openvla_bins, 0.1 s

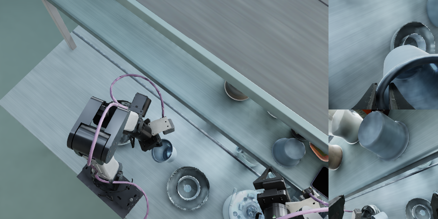R 281 190 779, 25 -50 83, 43 82 37, 88. L -21 119 1108, 50 41 76, 34 72 -61, 12. Camera 1305, 0 -31 -95

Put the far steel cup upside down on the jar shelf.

127 129 128 128 123 131 254 134 130 123 126 133 125 0
